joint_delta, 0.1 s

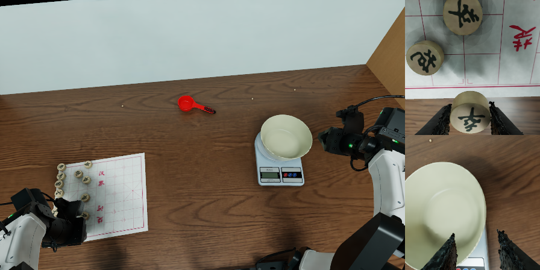R joints -35 84 62 -35 -29 -15, 338 -399 178, 67 12 -74, -13 -95 -27, 32. L joints 34 78 38 -49 2 34, 163 356 46, 3 0 -100, 2 -100 0, 25. Camera 23 -15 813, 50 -3 -87, -10 -99 -2

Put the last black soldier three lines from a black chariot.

R500500500500500500501 L504516502505499504497
